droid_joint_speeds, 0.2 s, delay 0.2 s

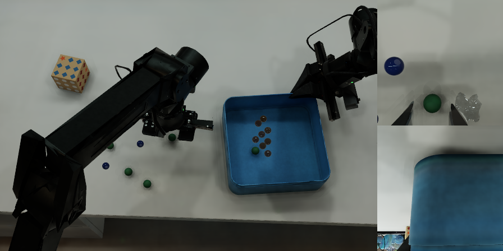R joints -1 137 118 -73 -41 84, 458 -193 56, -5 66 -75, -100 -7 1, 3. L joints -33 134 114 -70 -1 -24, 377 59 23, -2 1 -100, -16 -99 -1, 31. Camera 26 0 872, 40 3 -91, 2 -100 -2

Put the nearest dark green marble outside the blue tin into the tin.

[0.00, 0.00, 0.00, 0.00, 0.00, 0.00, 1.00, 0.00, 0.01, 0.01, -0.01, 0.00, 0.00, 0.64]
